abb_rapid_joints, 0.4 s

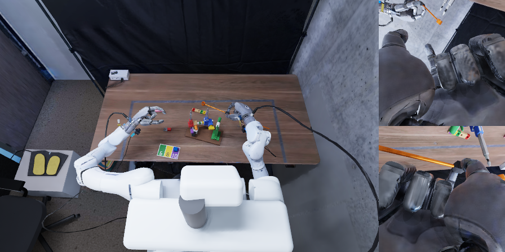R joints -62 -18 -7 -152 -69 -42 68, 481 -148 296, 25 48 -84, -88 47 1, 11, tips -47 -155 235, -45 -173 236, -25 -147 137, -3 -149 133, 15 -155 126. L joints 9 78 91 -83 -45 -74 -4, 445 204 321, -18 -96 -22, 97 -21 13, 35, tips -73 145 228, -73 188 228, -35 153 129, -16 156 127, 5 164 120. Camera -160 41 1321, 48 2 -88, -1 -100 -2
T_ROB_R: MoveAbsJ [-62.1,-18.4,-7.1,-151.8,-69.2,-42.0,67.7], vmax, fine, tool0;
T_ROB_R: g_MoveTo 11.3;
T_ROB_R: Set_thumb [-46.9,-155.1,235.2];
T_ROB_R: Set_index [-44.8,-173.5,235.6];
T_ROB_R: Set_middle [-24.6,-146.6,136.6];
T_ROB_R: Set_ring [-3.2,-148.6,133.4];
T_ROB_R: Set_little [15.0,-154.6,125.9];
T_ROB_L: MoveAbsJ [9.2,77.5,91.0,-82.7,-44.9,-74.4,-3.6], vmax, fine, tool0;
T_ROB_L: g_MoveTo 34.5;
T_ROB_L: Set_thumb [-73.3,144.5,227.5];
T_ROB_L: Set_index [-72.9,188.1,227.9];
T_ROB_L: Set_middle [-34.5,152.9,128.6];
T_ROB_L: Set_ring [-15.7,155.8,126.7];
T_ROB_L: Set_little [5.2,163.9,119.7];

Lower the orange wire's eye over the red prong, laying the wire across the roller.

T_ROB_R: MoveAbsJ [-59.0,-22.4,-9.2,-150.5,-60.7,-40.9,65.3], vmax, fine, tool0;
T_ROB_R: g_MoveTo 0.0;
T_ROB_L: g_MoveTo 37.1;
T_ROB_L: Set_thumb [-73.3,144.7,227.5];
T_ROB_L: Set_index [-72.8,187.7,227.9];
T_ROB_L: Set_ring [-15.7,155.6,126.9];
